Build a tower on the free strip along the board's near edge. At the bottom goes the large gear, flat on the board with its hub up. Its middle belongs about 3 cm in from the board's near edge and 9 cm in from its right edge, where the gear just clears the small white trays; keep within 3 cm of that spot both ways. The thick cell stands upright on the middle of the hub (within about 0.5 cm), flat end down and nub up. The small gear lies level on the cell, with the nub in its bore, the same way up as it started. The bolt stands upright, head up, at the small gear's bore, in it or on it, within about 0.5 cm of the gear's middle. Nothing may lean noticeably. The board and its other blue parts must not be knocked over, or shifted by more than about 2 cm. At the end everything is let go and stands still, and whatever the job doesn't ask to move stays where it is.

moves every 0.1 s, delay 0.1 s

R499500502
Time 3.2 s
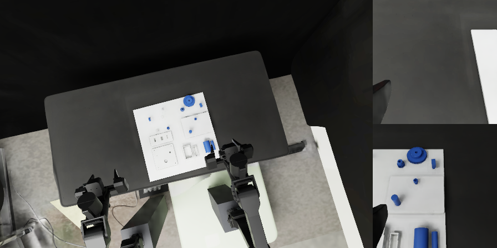C582 R535736266479566572596501527086 L417736235485565574597497523086

R497500508
R493500517498499500500
R488501526497498499500
R485504534497498499500
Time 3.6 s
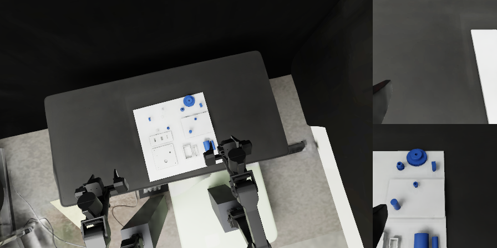C582 R533737272479568570596501528086 L417736235485565574597497523086

R482509540496498499500
R479514546496498499500
R477520549496498498500
R475527551495498498500
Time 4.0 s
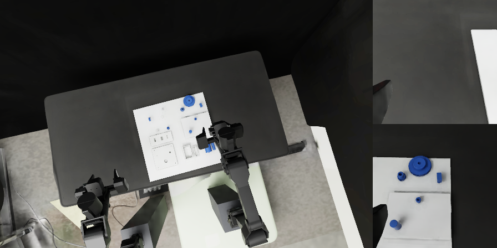C582 R525743290478573565595501531086 L417736235485565574597497523086

R473533550495498498500
R473539548495498498500
R473544545495498499500
R475548540495498499500
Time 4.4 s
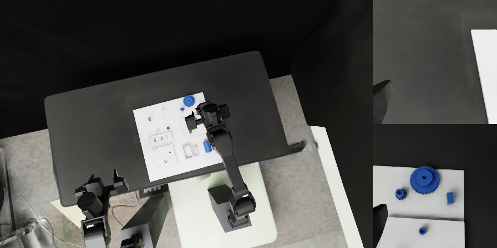C582 R514760309479578558594501533086 L417736235485565574597497523086

R477549535495498498500
R479546529496498498500
R482542523497498499500
R486536517498498499500
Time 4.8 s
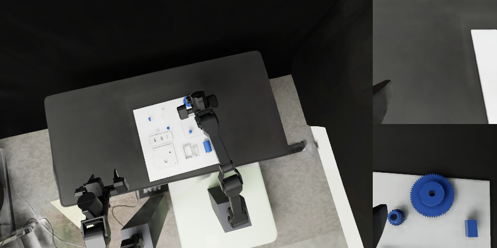C582 R506780321479582553594501535086 L417736235485565574597497523086

R489527511498499499500
R494516506
R496505503
hold
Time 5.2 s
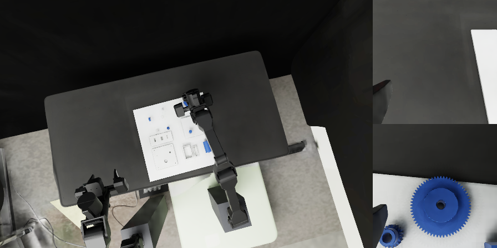C582 R503788324479584551593501536086 L417736235485565574597497523086

hold
hold
hold
R499503502501500500495
R498508504501499500495
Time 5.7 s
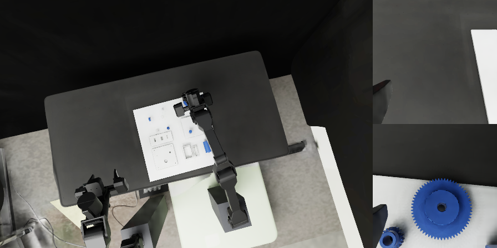C582 R503788324479583551593501536083 L417736235485565574597497523086

R498508503500499500490
R498509502499500500490
R498508501500500500495
R499506501500500500490
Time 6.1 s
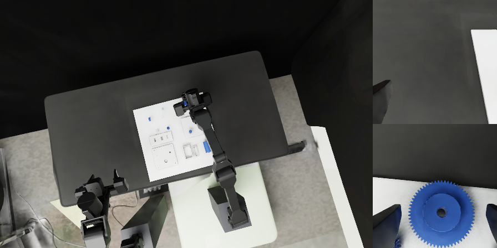C582 R502791325479583551593501536070 L417736235485565574597497523086

R499507500500499500490
R499505500500499500490
R499505500500500500494
R500505500500500500490
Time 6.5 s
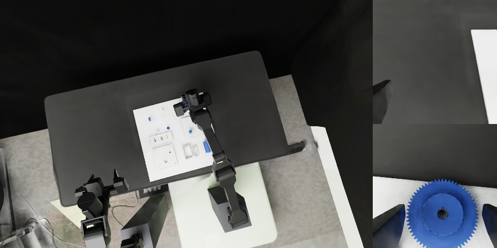C582 R502794325479583551593501536042 L417736235485565574597497523086

R499506500
R499504499
R500502499
R500503499
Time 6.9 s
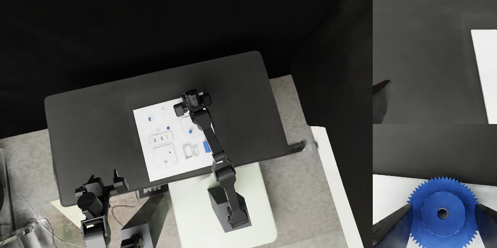C582 R502795325479583551593501536047 L417736235485565574597497523086

R499502500500500500495
R498501500500500500495
R499499500500500500490
R500500499500500500490
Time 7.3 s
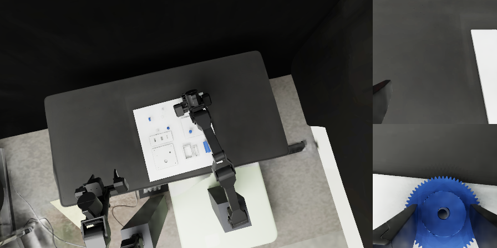C582 R502796325479583551593501536040 L417736235485565574597497523086

R500500500500500500490
R500500500500500500490
R500499500500500500495
R499500499500499500495
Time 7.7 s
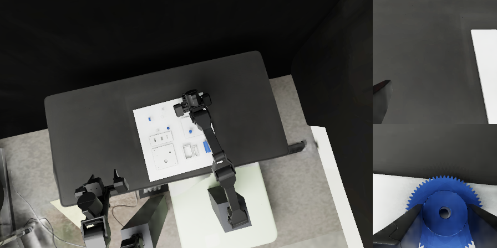C582 R502796325479583551593501536031 L417736235485565574597497523086

R499496499500499500490
R499492499500500500495
R499488500500500500495
R500487500500500500495
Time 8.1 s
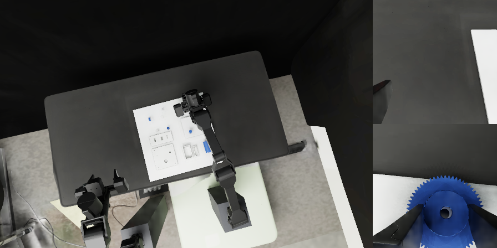C582 R502793325479583551593501536030 L417736235485565574597497523086

R500492500500500501505
R500498500
hold
hold
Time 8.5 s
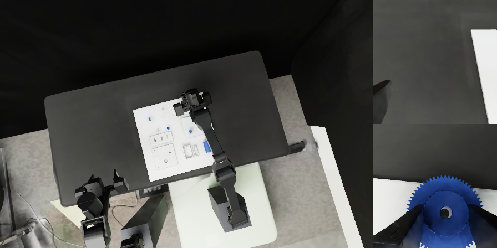C582 R502791325479583551593501536030 L417736235485565574597497523086

hold
R499499499
R500496496
R500493491500499500500
R500491486
R499488481500498499500
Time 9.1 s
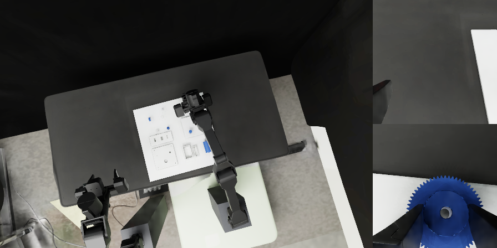C582 R503789322478583551593502537030 L417736235485565574597497523086

R500486477
R502485473500498500500
R502486468
R503487463500498500500
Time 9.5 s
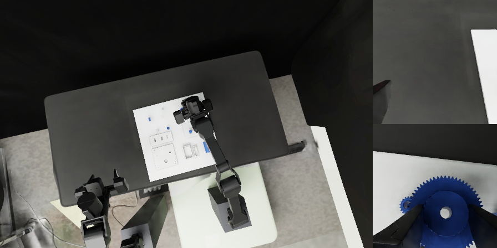C582 R503783312478583550592501539030 L417736235485565574597497523086

R506489459500498500500
R507491455500497500500
R509494452
R511496451500498500500
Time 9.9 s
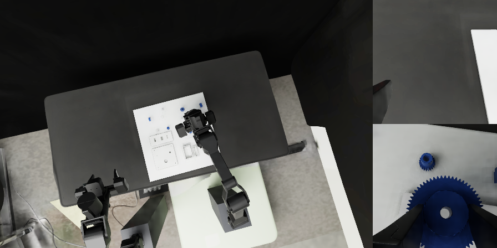C582 R506778294476583550591501542030 L417736235485565574597497523086

R512500449499498500500
R513504449500497499500
R515507450
R515511451500498500500
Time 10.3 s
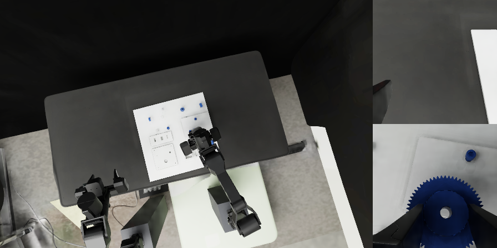C582 R511778274474583549589501545030 L417736235485565574597497523086

R515512454499498500500
R514514457499497500500
R514515461
R512516466
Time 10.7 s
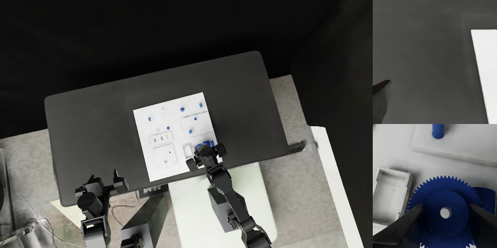C582 R517783256473583548588501547030 L417736235485565574597497523086

R511514472500499500500
R509512478
R506509483
R503505490
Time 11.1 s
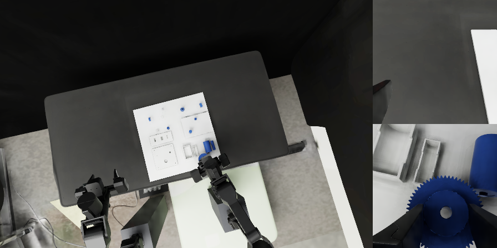C582 R521788247472583548588501548030 L417736235485565574597497523086

R501502496
hold
hold
hold
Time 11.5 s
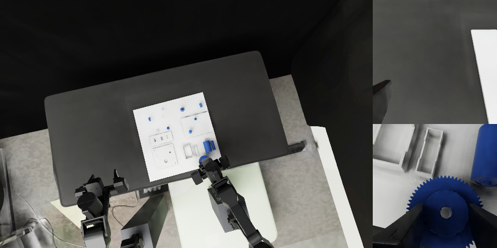C582 R521788246472583548588502548030 L417736235485565574597497523086

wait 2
R500505500
R501510501
R501509500
R501508500
R500509499
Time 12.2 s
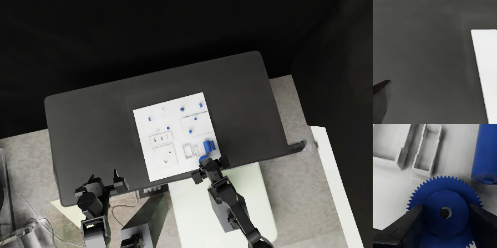C582 R521792246472583548588501548030 L417736235485565574597497523086

R500507500
R500506500
R500507500
R501507499
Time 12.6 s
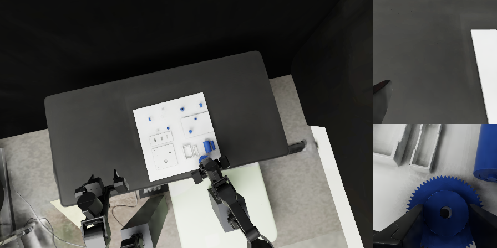C582 R521794246472583548588501548030 L417736235485565574597497523086

R501505499
R500503500500500500514
R500502500500500500511
R500500500500500500507
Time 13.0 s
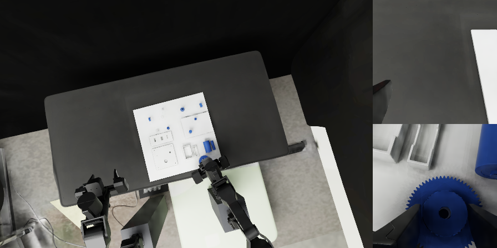C582 R521795246472583549588501548045 L417736235485565574597497523086

hold
hold
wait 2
R500496499
R500492500
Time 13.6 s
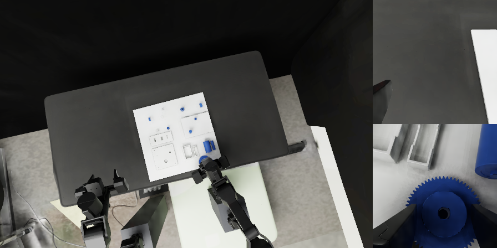C582 R521795246472583548588501548040 L417736235485565574597497523086

R500489501
R500488501
R500489500
R499488500
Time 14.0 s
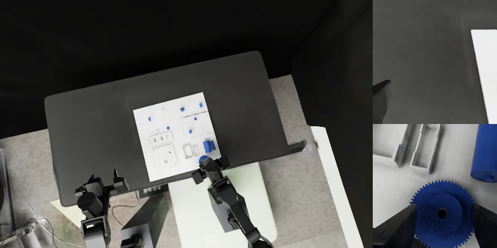C582 R522791246473583548588501548040 L417736235485565574597497523086

R499493500
R500498500
hold
hold
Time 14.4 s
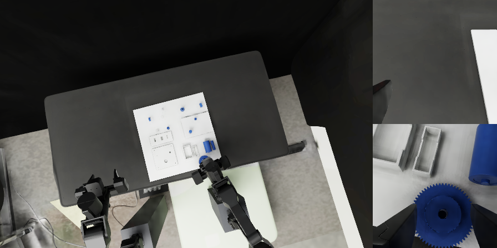C582 R521789246472583548588501548040 L417736235485565574597497523086

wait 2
R500499506501502498500
R503497519502507494500
R505496534504512490500
R505495542505514488500
R505497539505514488500
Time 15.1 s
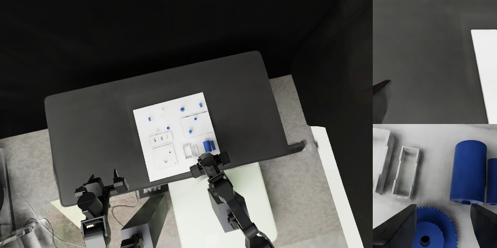C582 R523788257489583554593489536040 L417736235485565574597497523086

R502498527504509492500
R500500512502504496500
R500500503
hold
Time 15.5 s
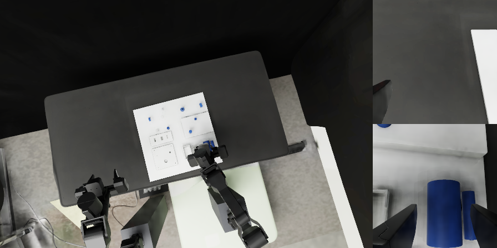C582 R523788264500582558594480528040 L417736235485565574597497523086

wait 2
R501505500
R502510501
R503512501
R503511500
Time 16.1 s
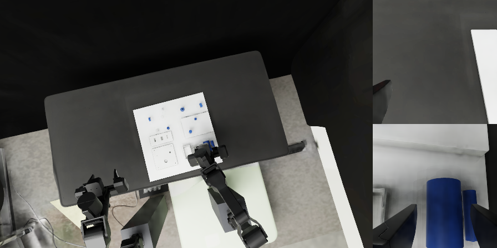C582 R524791264500581558594480527040 L417736235485565574597497523086

R502510500
R502509500
R501508500
R501507500
